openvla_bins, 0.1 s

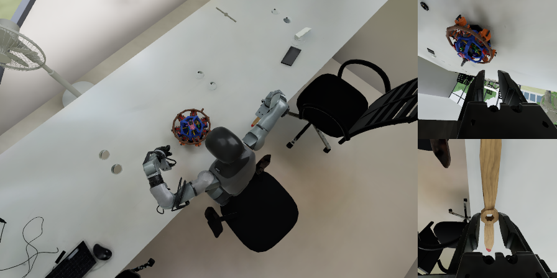R 332 -166 1260, 1 28 96, -75 -63 19, 30. L -218 42 1074, 16 -38 91, -93 26 26, 22. Camera 1235, -1 -30 -95

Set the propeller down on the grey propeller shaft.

124 126 118 128 127 125 0 128 128 128 128 128 128 70
